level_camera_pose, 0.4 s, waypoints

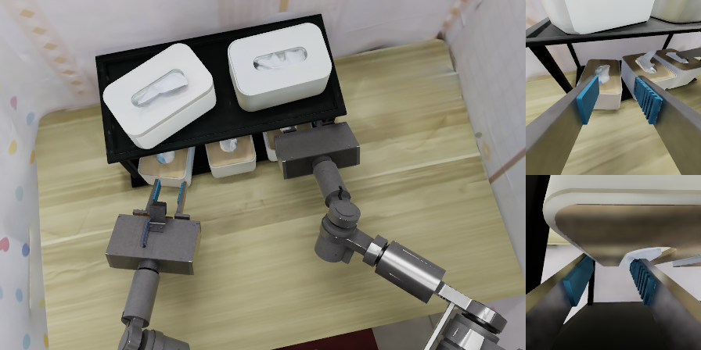R 78 968 415, -18 55 81, -98 -1 -21, 43. L -174 919 244, 8 41 91, 100 0 -9, 41. Camera 1063, 0 96 28, 100 0 0
R520742354482555581402499479043 L457730311508541591600500491041

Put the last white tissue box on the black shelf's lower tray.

R522735344483556581402500480041
